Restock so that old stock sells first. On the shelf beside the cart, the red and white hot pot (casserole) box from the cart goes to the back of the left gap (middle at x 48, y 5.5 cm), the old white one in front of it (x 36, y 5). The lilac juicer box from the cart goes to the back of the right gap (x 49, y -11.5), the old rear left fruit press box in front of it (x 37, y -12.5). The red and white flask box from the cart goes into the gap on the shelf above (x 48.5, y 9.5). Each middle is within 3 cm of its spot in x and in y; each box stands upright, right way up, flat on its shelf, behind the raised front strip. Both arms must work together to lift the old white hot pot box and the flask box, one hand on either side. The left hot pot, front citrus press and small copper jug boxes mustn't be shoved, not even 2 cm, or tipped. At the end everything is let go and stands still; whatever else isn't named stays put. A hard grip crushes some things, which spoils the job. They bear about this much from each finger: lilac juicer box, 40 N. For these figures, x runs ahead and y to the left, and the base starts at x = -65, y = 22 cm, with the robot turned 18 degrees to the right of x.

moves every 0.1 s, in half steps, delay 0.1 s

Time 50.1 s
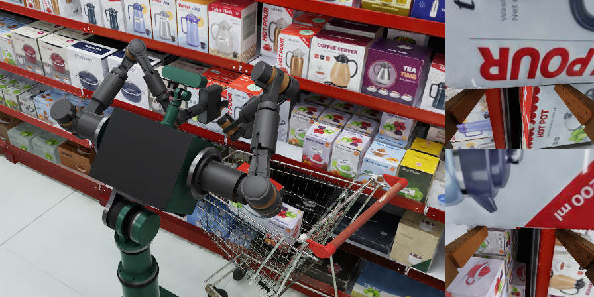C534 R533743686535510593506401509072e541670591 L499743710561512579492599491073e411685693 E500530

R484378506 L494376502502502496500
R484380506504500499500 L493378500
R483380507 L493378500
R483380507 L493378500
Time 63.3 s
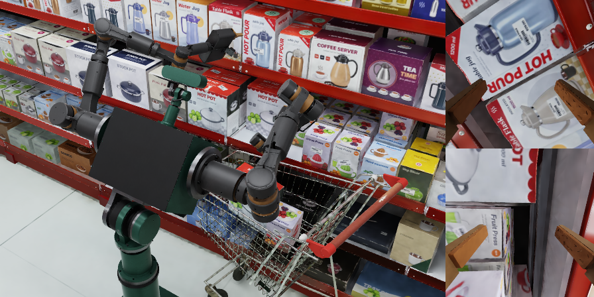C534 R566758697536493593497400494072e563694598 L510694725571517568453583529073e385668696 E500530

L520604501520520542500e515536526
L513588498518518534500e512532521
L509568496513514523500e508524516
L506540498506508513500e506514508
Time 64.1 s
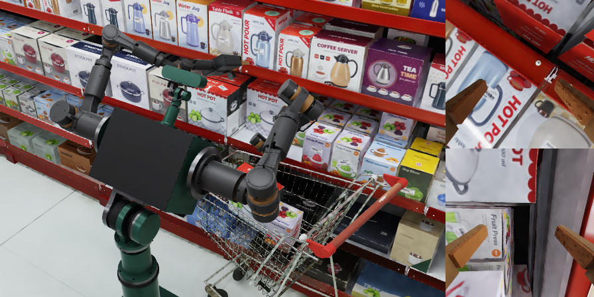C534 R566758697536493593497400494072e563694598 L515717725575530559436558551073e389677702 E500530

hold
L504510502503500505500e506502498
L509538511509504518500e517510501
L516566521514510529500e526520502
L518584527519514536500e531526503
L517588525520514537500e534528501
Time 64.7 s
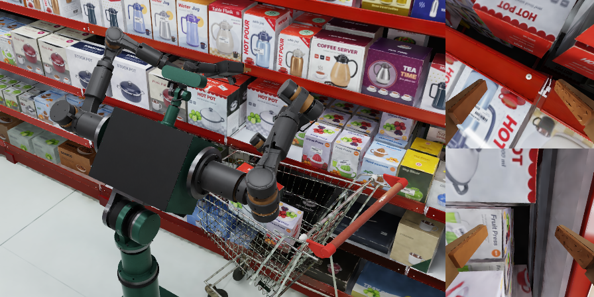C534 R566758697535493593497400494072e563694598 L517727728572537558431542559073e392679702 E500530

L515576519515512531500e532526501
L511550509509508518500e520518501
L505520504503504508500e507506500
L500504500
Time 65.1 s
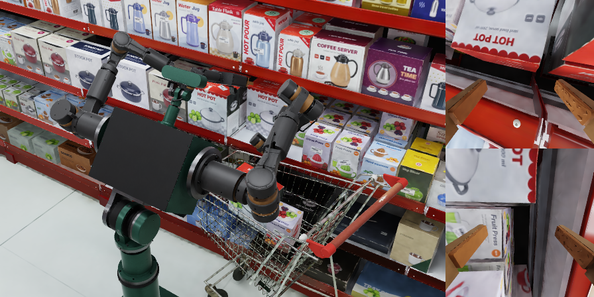C534 R566758697535493593497400494072e563694598 L520739731569544557430523567073e397684702 E500530

hold
hold
hold
R503500512500500500460 L506504508
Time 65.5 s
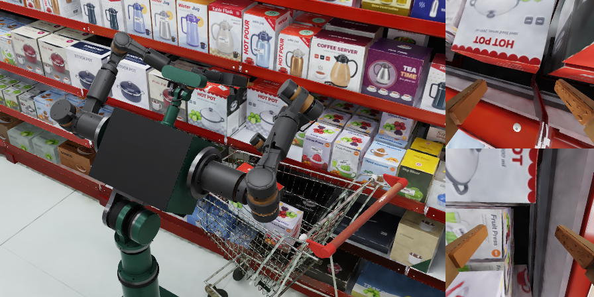C534 R566758697535493593497400494072e563694598 L520740731569545557430522568073e397684702 E500530

R508498523499498498460 L509506513
R512496526499500498468 L510508515
R511498524500500500479 L512510514
R509498525500500500490 L512510514
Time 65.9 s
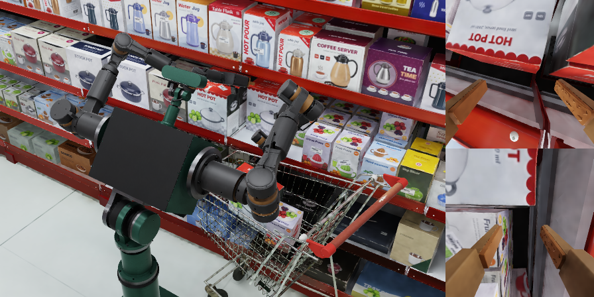C534 R567757701535493593496400494040e563694598 L521741733569545557430522568073e398685702 E500530

R512498526 L512508514
R512496526 L513508516
R511496524 L512508514
R511498524 L511510512
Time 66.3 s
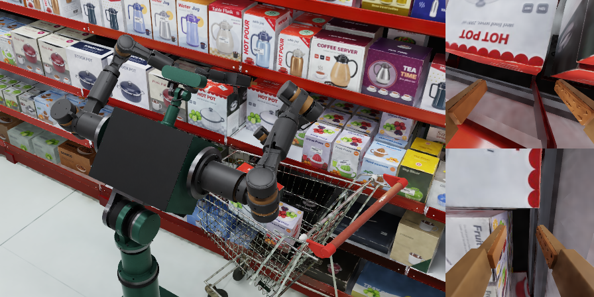C534 R570756707535493593496400494031e563696599 L524743737569545557430522568073e401687702 E500530

R511498524 L509510513
R512498521 L509510513
R510498519 L508508512
R509500518 L507506510
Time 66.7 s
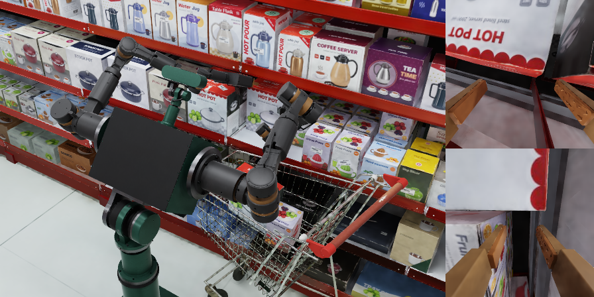C534 R572756712535493593497400494031e563697600 L526744739569545557430522568073e402689703 E500530

R508500516 L508506509
R507500514 L507506507
R506498513 L504506507
R505500511 L504506507
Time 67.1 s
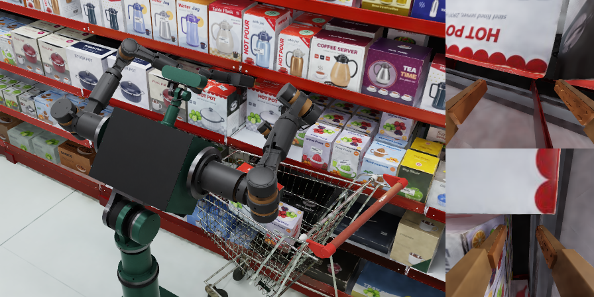C534 R574756715535493593497400494031e563699601 L527745741569545557430522568073e404690703 E500530

R507500510 L504506507
R504500507 L502504503
R498498504 L503500498
R493500504 L507500496
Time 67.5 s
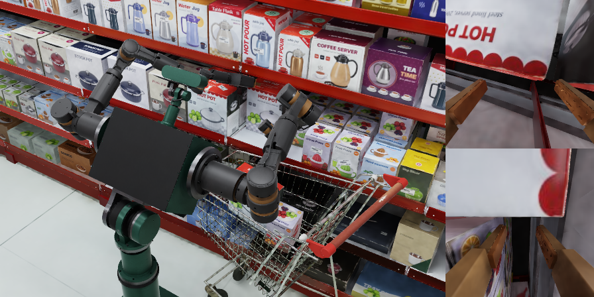C534 R575756717535493593497400494031e562700601 L528746742569545557430522568073e404691703 E500530

R493500504 L508500494
R495500503 L507500496
R495500503 L507500496
R495500503 L505500497
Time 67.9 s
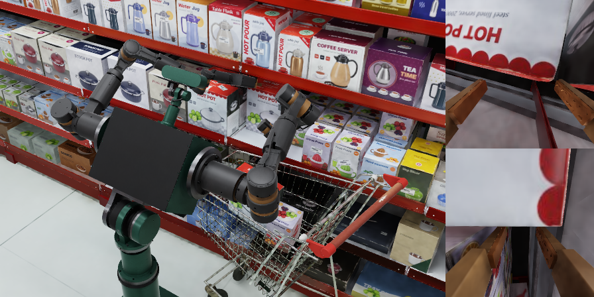C534 R574756718535493593496400494031e562700602 L529746742569545557430522568073e405691702 E500530

R495500503 L505500497
R497500502 L505500497
R497500502 L505502497
R497500502 L505502497
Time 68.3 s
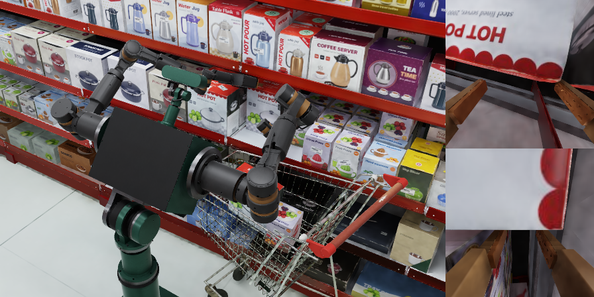C534 R573756718535493593496400494031e561700602 L531746741569545557430522568073e407691701 E500530

R495500503 L503500498
R495500503 L504500495
R495502503 L504500495
R495500503 L505500497
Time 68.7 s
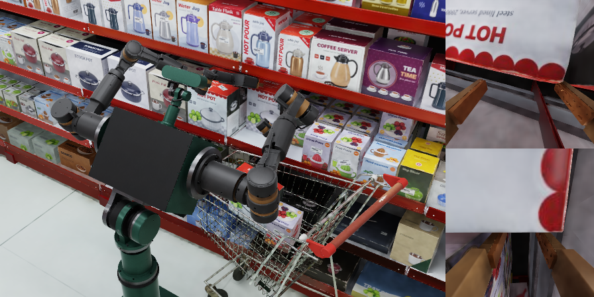C534 R573756719536493593496400494031e561700602 L531746741569545557430521568073e408691700 E500530

R494500502 L505500497
R494500502 L505500497
R495500503 L505502497
L502502496
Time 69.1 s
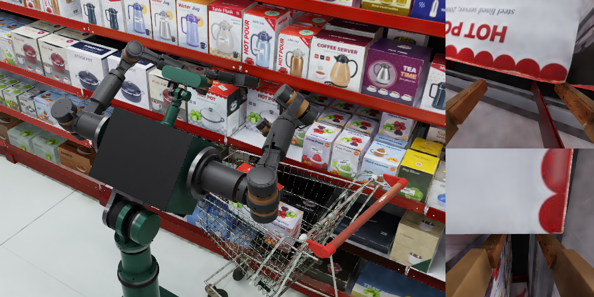C534 R573756719536493593496400494031e560701602 L532746742568545558429521567073e408692700 E500530

hold
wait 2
R491500504 L506500494
R486500507 L512500492
R487494502 L505494489
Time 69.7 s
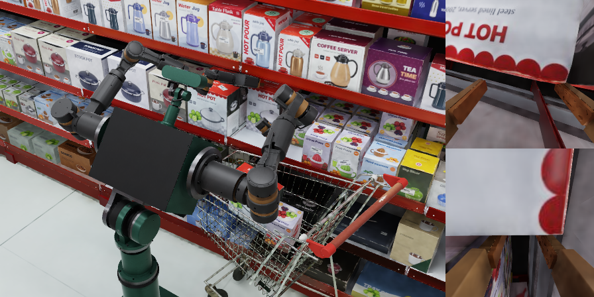C534 R573756719537493593496400494031e560701603 L532746742568545558429521567073e409692700 E500530

R488488493 L497488485502500499500
R483494485 L492492477
R481498479 L488498472
R480498477 L487498473
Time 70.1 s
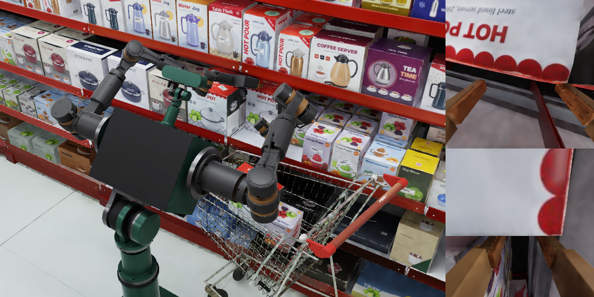C534 R571755717537493593496400495031e559699602 L530746740567545559428520566074e409691699 E500530

R478498478 L488498472
R480498477 L488498472
R480498477 L487498473
R480498477 L487496473
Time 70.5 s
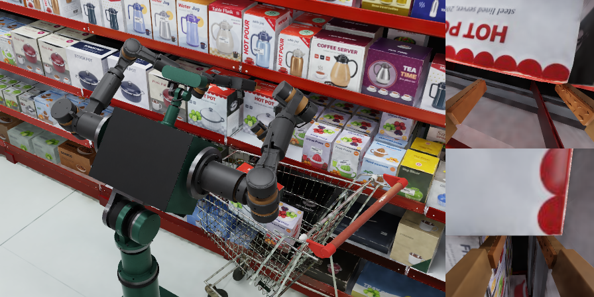C534 R568755712537494593496400495031e559697601 L527746735567545559428520566074e406689700 E500530

R482498481 L489498473
R482498481 L489496473
R481498479 L489496473
R480498477 L488498472
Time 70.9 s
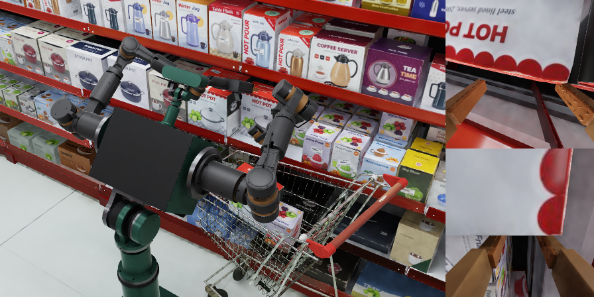C534 R565755707537494593496400495031e559695601 L524746730567545559428520566074e405687700 E500530

R480498477 L488498472
R482498476 L488498472
R482498476 L488498472
R486498486 L493498478
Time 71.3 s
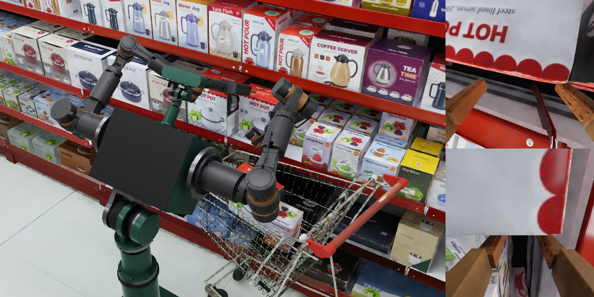C534 R562755701537494593496400495031e558693600 L522746725567545559428520566074e404686700 E500530

R489498483 L497496478
R492498477 L498498472499502498500
R492498474 L501498468
R494498480 L501498476
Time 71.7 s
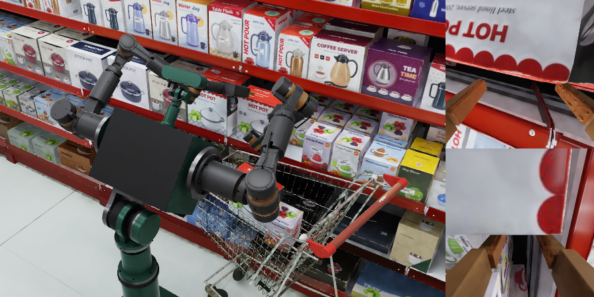C534 R561755698537494593496400495031e558692599 L520746721567545559428521566074e403685700 E500530

R497498481 L502498474
R498498475 L503496469
R498498482502500499500 L503498476
R497500495 L502502489
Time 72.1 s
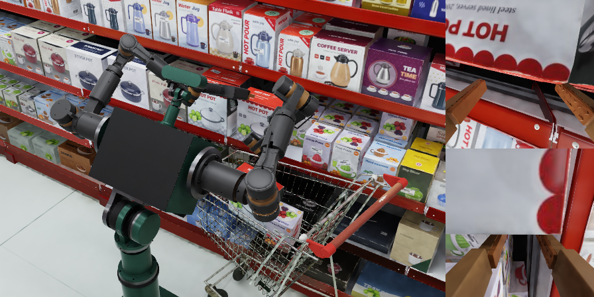C534 R561756692537494593496400495031e559690599 L520746716567545559428521566074e405684698 E500530

R496504501 L501504494
R496504501 L502504496
R496506501 L502504496
R496504501 L502502496
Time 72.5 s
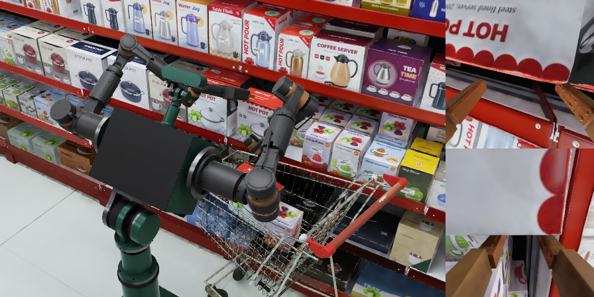C534 R561756692537493592495400494031e559691599 L520746715568544559428521566074e405684698 E500530

R496500501 L502500496
R506500494 L493500500
R517500489 L486500507
R512500492 L489500505
